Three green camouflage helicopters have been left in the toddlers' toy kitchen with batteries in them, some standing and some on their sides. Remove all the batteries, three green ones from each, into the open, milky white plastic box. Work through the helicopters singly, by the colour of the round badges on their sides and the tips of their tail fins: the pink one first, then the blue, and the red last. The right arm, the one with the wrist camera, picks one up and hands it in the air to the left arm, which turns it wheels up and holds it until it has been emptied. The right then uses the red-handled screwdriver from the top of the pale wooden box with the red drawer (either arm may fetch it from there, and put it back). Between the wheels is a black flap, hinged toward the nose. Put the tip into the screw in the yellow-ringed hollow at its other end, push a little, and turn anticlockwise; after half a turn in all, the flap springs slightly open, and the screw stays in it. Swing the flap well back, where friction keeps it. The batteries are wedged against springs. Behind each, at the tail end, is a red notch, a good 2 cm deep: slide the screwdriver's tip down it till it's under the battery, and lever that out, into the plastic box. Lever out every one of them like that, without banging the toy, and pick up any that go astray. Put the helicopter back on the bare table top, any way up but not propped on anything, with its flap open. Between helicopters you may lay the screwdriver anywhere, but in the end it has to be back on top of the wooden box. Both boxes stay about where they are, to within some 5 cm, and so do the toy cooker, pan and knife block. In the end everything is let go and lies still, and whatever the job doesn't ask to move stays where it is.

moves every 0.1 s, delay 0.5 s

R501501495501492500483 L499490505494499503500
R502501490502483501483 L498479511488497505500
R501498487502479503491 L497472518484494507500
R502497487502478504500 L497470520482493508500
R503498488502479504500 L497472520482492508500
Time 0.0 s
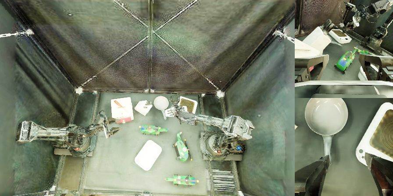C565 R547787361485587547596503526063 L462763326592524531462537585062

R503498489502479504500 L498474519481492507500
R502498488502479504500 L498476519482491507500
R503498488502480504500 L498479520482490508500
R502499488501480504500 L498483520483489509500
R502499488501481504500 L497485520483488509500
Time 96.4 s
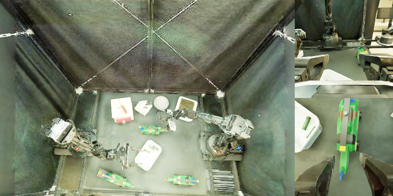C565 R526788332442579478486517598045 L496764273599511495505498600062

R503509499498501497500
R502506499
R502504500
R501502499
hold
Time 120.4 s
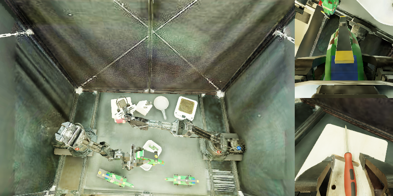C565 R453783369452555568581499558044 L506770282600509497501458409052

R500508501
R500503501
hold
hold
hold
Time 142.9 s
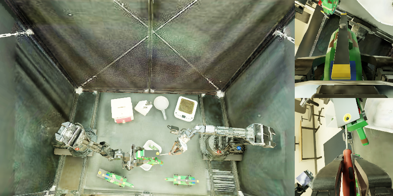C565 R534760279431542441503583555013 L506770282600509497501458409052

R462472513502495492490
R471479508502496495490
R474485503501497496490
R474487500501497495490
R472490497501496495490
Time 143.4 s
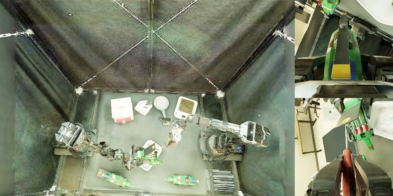C565 R525745287441550436510583555013 L506770282600509497501458409052

R472492495501495495490
R471495493501495496490
R469498491501496495490
R480495492501497498490
R491492493
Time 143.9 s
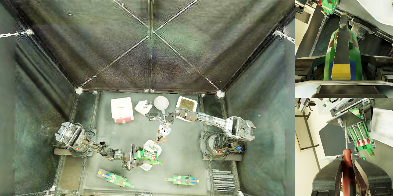C565 R513741291451557434518581556013 L506770282600509497501458409052

R509490498501500504490
R521490500501501506490
R532494497501502507490
R536499496500504508490
R531501495500503507490
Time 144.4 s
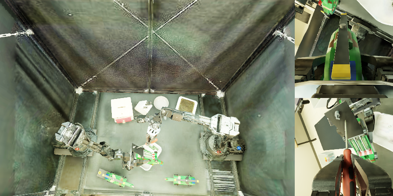C565 R502744290460561432522579558013 L506770282600509497501458409052

R530505492500503507490
R532510490500503507490
R530510490500503507490
R528510491500503506490
R525510492500503506490
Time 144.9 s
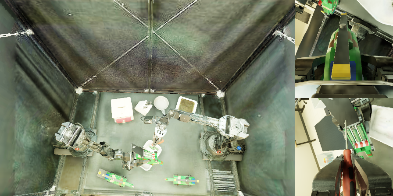C565 R512746289457560432519579558013 L506770282600509497501458409052

R522509493500503505490
R518506495499503504490
R512502496499502503490
R507503496500501501490
R505504496500500500490
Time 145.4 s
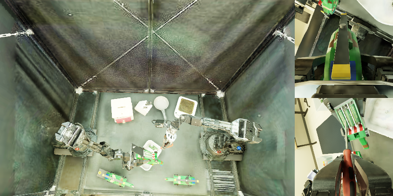C565 R525753285451556434515580558013 L506770282600509497501458409052

R504504495501499500490
R504504494500499499490
R504504494
R505505494500498499490
R504505493501498499490
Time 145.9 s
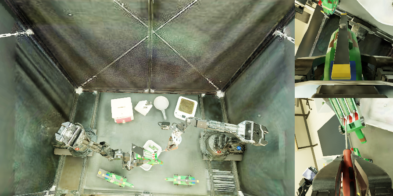C565 R531757283448555435514581557013 L506770282600509497501458409052

R503503494
R502500495
R501499497
R501499497
R501499497
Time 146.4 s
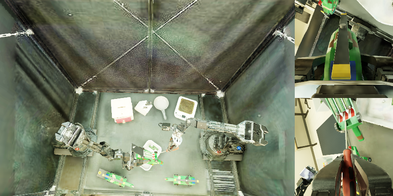C565 R532760283449556435516581557013 L506770282600509497501458409052

R501499497
R500498498
R500498498
R500498499
hold
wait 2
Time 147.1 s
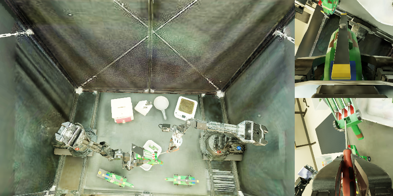C565 R533761282450557434515580558013 L506770282600509497501458409052

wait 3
R495503499
R491506498
R487508497500500499490
R484508496
R483506496
R483505497500501502490
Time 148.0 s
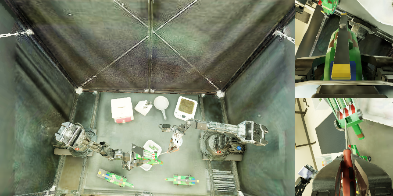C565 R533760281450557434515580558013 L506770282600509497501458409052

R482504500500502503490 L501499503
R480503501500503504490 L502497508
R482501504500504503490 L504494510499497498490
R485498506500504503490 L506493512499496497490
R488500505500506508490 L507491515499496497490
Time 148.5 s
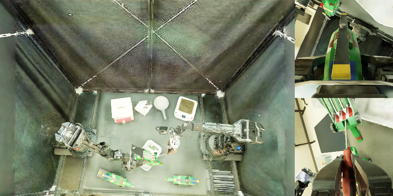C565 R530764278453558433516580558013 L505771280599510495500458409052

R489503504500509514490 L507490516499496497490
R492506502499511517490 L508490519498495497490
R494508500498512517490 L508490522498493497490
R496509497498511516490 L508490523498493497490
R498510496497511515490 L509490524498493497490
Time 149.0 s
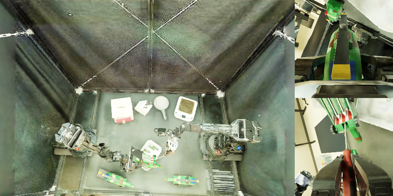C565 R527766277451556433514580558013 L503773277599512492497459409052

R499508496497510515490 L507491518498495497490
R498508496497511515490 L507491518498495497490
R497508496496510515490 L507491519498494497490
R497509495496510515490 L507491520498493497490
R496510497496510515490 L507492522498493497490
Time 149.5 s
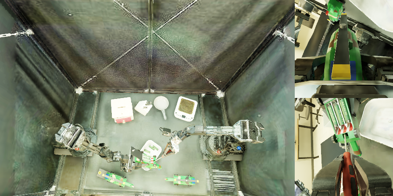C565 R524769277430541442499582558013 L504772277599512491497459409052

R495508499496511516490 L508492524498493497490
R494505502496508510490 L509491526498492497490
R495502504497505504490 L510491527498492497490
R505502504 L510490529498491497490
R514502504500502499490 L510491529498491497490
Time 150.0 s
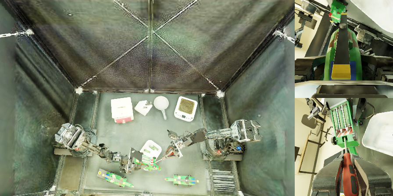C565 R523772275415520451485580558013 L503772274599512489495459409052

R526503503501500497490 L510490527499492497490
R535504499502497495490 L509491522499493497490
R540500498501493490490 L505494514499496498490
R541493502501492487490 L499500497
R532493504503493490490 L496504487500504502490
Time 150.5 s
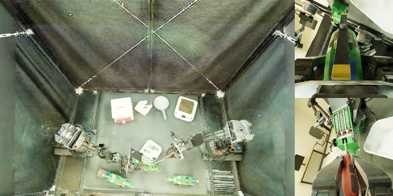C565 R523773275410508458481580557013 L503773275599512489495459409052

R517497506505495492490 L495505486478502502490
R507499503504496493490 L496504487456499502490
R501496503503496494490 L497502490445497502490
R498493503502497495490 L498502493443496503490
R497492505502497495490 L498503494442496503490
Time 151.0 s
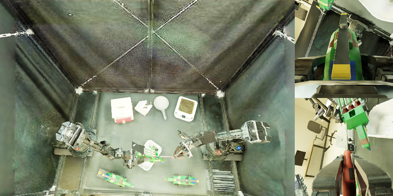C565 R538770276414517452487583554013 L506769285600507500503457410052

R496492504502497495490 L498502494442496502490
R496492505502497495490 L498501494442496502490
R496491504502496495490 L498500494442496502490
R496491504502496494490 L499500493442496502490
R496491504501497494490 L499501494442496502490
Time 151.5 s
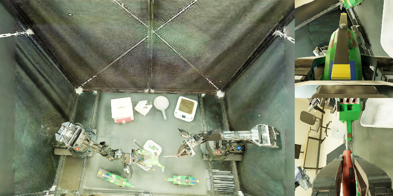C565 R543769276420528448494584555013 L506772282600510499508408463052

R496491504501497495490 L499501494464498502490
R496491504501497495490 L499500494486500501490
R495491505502497494490 L499501494
R495492505502497494490 L499501493
R495492504501497494490 L499500494522504499490
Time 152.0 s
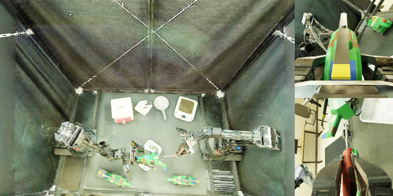C565 R543766276426536444499584555013 L505772278599511498510417555052

R495493505501497494490 L499500494544507499490
R495492505501497494490 L499500494557508498490
R495492505501497494490 L499501495559508498490
R495492505501497494490 L499502496559507498490
R494492505501497494490 L499503496558507499490
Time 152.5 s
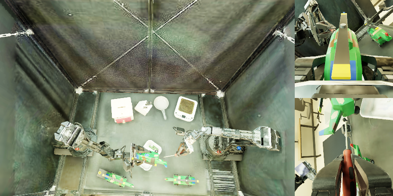C565 R543763277432542441503583556013 L505772277599511498509432572052

R494492505501498494490 L499505496558506499490
R494492505500498494490 L499505496559507499490
R487495504500498495490 L499506496555506499490
R482498503501498496490 L498506497546506500490
R481500502501499497490 L498507498537505500490
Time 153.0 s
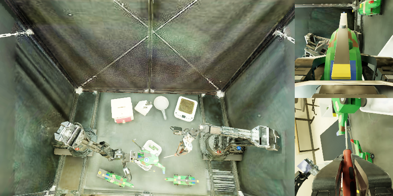C565 R544760277440550437509582556013 L505771280600509498509401487052

R486499501 L499506498523503501490
R487499501500499499490 L499507499511501501490
R488498501 L499507500503500501490
R488499501 L498507499
R488499500500499499490 L498507499
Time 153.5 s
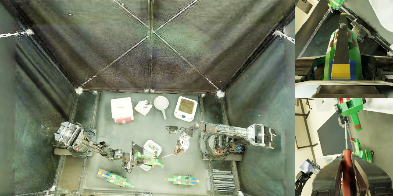C565 R541759278447555435514581557013 L506769282600508497502445417052

R488498500 L499507499
R487498500500499499490 L498506498
R490498501 L498505499
R494498501 L499503499
R496497501 L499503500
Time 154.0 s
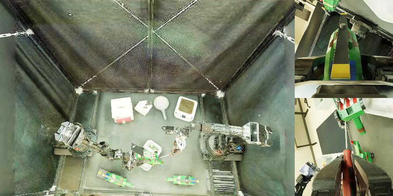C565 R537759278449556435515581557013 L506768282600507497501456410052

R496497501
R496497501
R496498501
R497498500
R498499500
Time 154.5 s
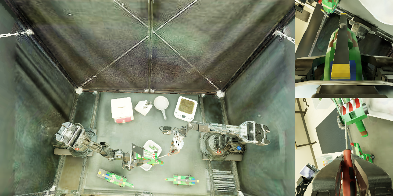C565 R534760278451557434516580557013 L506770282600508497501457410052

hold
hold
hold
hold
R495502499500501501490
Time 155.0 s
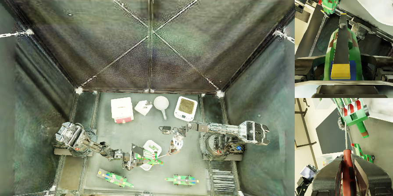C565 R533759278450557434516580557013 L506770282600508497501457410052

R490504498499502501490
R487507496
R486508496
R486508496500501501490
R486507496
R487506496500501502490
R489506496
R493503498
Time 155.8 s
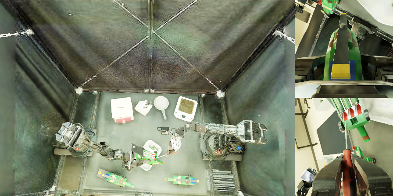C565 R530761277449556434517581556013 L506770282600508497501457410052

R497501499
R499502498500503507490
R500505497500506513490
R503508496499509516490
R504507497499510516490
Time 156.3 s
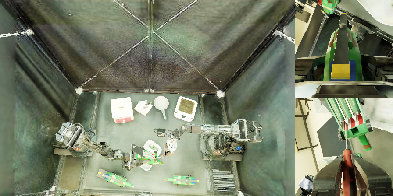C565 R525764275448555435516581556013 L506770282600508497501457410052

R504507498498511516490
R504507498497511516490
R504508498497511515490
R504507498496511515490
R503508498496511515490
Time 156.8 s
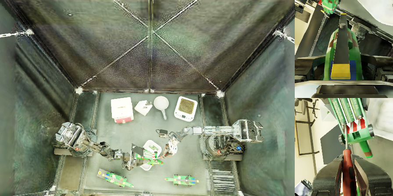C565 R523766274436546439506582556013 L506770282600508497501457410052

R503511497496510515490
R504512497496510514490
R504511498496510515490
R504508499497507509490
R505506500498504503490
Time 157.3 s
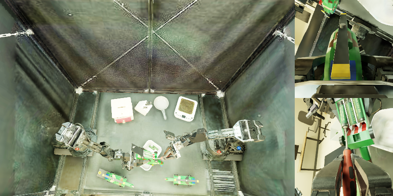C565 R521768273418526449491582557013 L506770282600508497501457410052

R514506501500501499490
R524506501501499497490
R534504502501498496490
R539502502500497496490
R542497504500495492490
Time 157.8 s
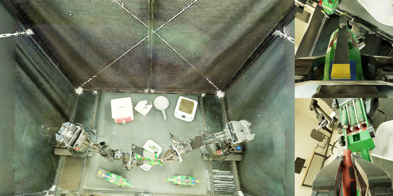C565 R520770271409506459481581556013 L506770282600508497501457410052

R544494507501493487490
R535495510503495488490
R521501511505497491490 L500499500478498501490
R511505508504496492490 L500500500456496502490
R505504508503496493490 L500499499444494502490
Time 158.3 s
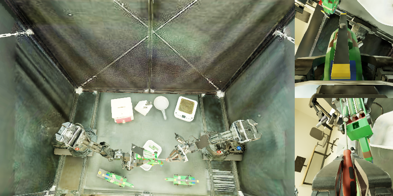C565 R530770271410509457483582554013 L506770282600508497501457410052

R502501508503496494490 L500498500442494502490
R501500508503496494490 L500498499441494502490
R501499507502496494490 L500497498441494502490
R500498508502497494490 L501496499441494501490
R500498508501497493490 L501495499441494501490
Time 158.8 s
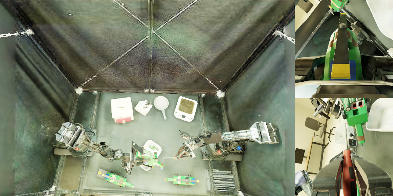C565 R541767274416522451491584553013 L505772281600509497505429430052

R500498508501496493490 L501494499441494501490
R501499508502496494490 L501493498441494501490
R501499508502496494490 L501493499463496500490
R500499508501497493490 L501493500485498499490
R499500508501497492490 L501492500496499499490
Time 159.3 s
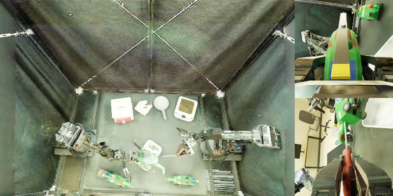C565 R541766276421530447497584553013 L505774278599512497512402518052

R499500509501497493490 L501493500
R499499509501497493490 L501493499520502497490
R499499509500497493490 L501493498542505497490
R499499509500497493490 L501495499555506497490
R499499510500497493490 L501496499557507497490
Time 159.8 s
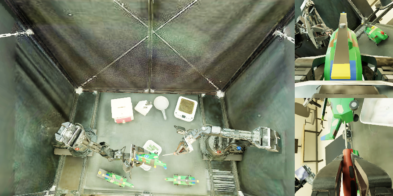C565 R542764279427538443501584554013 L505774276599513496512430571052

R499498509500497493490 L501496498557507497490
R499499509501497493490 L501497499557506497490
R498499509501497493490 L501497500557506497490
R498499509500498493490 L501498500557506497490
R491501506500498494490 L501499500553506497490
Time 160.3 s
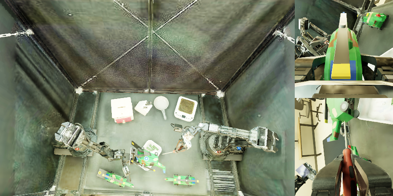C565 R542762282434545439506584555013 L505774278599512497512404524052

R486502503500499495490 L501500501546505498490
R485503501500499496490 L500502502537503499490
R491502500 L500502503522501500490
R492502500500499498490 L500502503509500500490
R492503500 L500502503
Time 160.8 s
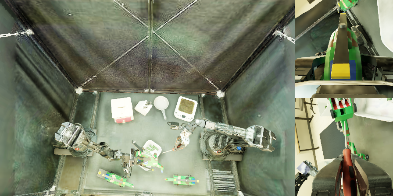C565 R541761285442551436512582555013 L505771281599509497505424435052

R492502499500499498490 L501502502
R492502499 L501502503
R492502499500499498490 L500503503
R492502499501499497490 L501501503
R495502500 L500502502
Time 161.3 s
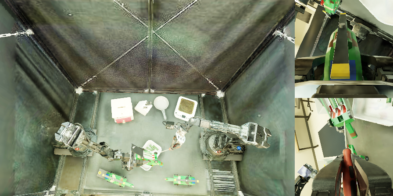C565 R536762285446553435514582555013 L505769281600509496500457410052

R498501500
hold
hold
hold
R496504498500502500490
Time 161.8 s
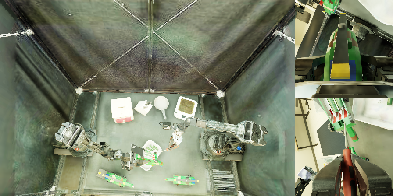C565 R533762285448555435516581556013 L506770282600509496500458409052

R491506496501504501490
R489509494501504501490
R489511493500503500490
R489512494
R490512494
R490509495500501501490
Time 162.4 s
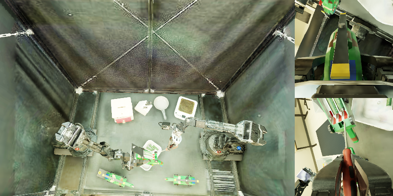C565 R532763285448556436516581557013 L506770282600509497501458409052

R489506496
R493503498
R496501499
R499503498500503507490
R500505497500506513490
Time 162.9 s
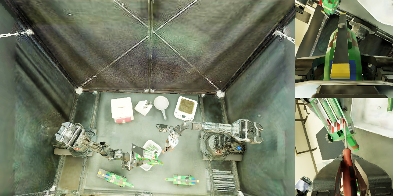C565 R526767282445556438519580557013 L506770282600509497500458409052

R504509496500509515490
R505507496499510516490
R504507497498510516490
R504507498497511516490
R504507498497511516490
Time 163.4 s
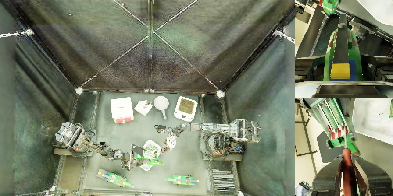C565 R523769281441553440515581557013 L506770282600509497500458409052

R503509498496511515490
R503509497496510515490
R503510497496510515490
R503509497497510516490
R502509498497510516490
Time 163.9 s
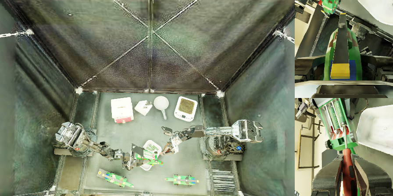C565 R522772280422535449499582557013 L506770282600508497500458409052

R504506499498507510490
R505504500498504504490
R515505501500501499490
R524505501
R534503501501498497490
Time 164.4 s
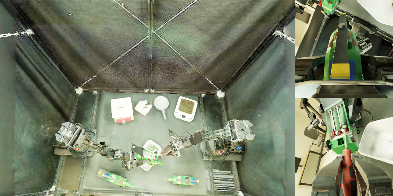C565 R520774278409512460486581557013 L506770282600509497501458409052

R539501502501498496490
R543496505500496492490
R544492509500494487490
R536495510502495488490
R522499507504496491490 L500499499478498501490
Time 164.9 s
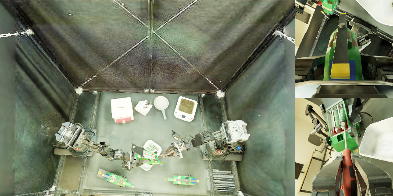C565 R523775278407507464484581556013 L505770282600509497501458409052

R512502502503496492490 L500499500455495502490
R507501502503496492490 L500499499444494502490
R503498503503497493490 L500498498442494502490
R501496503502497494490 L500497498442494501490
R501496503502497494490 L501496498442494501490
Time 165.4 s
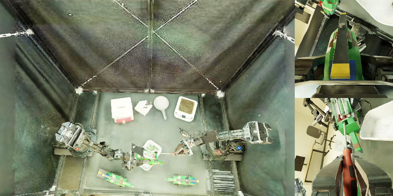C565 R538771279411517457491584553013 L505770282600509497501454411052

R500495503502497494490 L501496498442494501490
R500495504502496494490 L501495497441494501490
R500495503502496494490 L501495497441494501490
R500496503501497494490 L501494498441494501490
R500495502501496494490 L501493497463496500490
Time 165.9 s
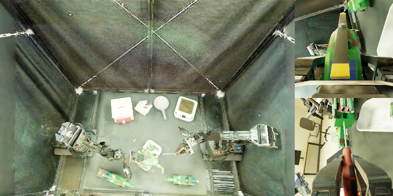C565 R541770279416528452497584554013 L505774280599511497510402481052

R500495503501496494490 L501493498486499499490
R500495504501497494490 L501494497
R500496503501497493490 L501495498
R500495503502496494490 L501495498521503498490
R499495503502496494490 L501494498543505497490
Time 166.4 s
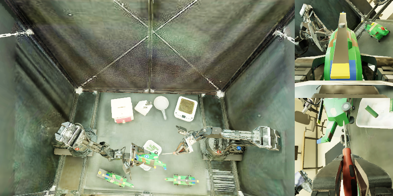C565 R541767280422535448502584554013 L505774277599513497512426567052

R499496504501497493490 L501495498556506497490
R499496504500497493490 L501496498558506497490
R499496504501497493490 L501496498558507497490
R499496504501497493490 L501497499558507497490
R498496504501497493490 L501497499558506497490
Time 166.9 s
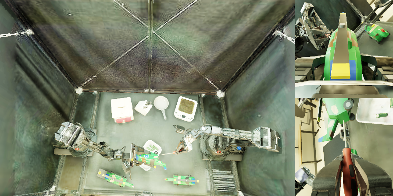C565 R542764280429542444507583555013 L505773277599512496512420559052

R498496504500497493490 L501498499558506497490
R491499503500498494490 L501499499553506497490
R486501502501499496490 L501500500546505498490
R484503501501499497490 L501500500538504498490
R490503499 L501502501522502499490
